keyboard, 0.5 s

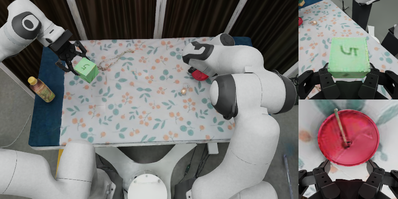R 261 1102 651, -21 96 20, -68 0 -73, 72. L -272 888 515, 59 71 -38, -55 0 -84, 59. Camera 1121, 1 92 38, 100 -2 0

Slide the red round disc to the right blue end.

R> d39 s37 e3 L> x40
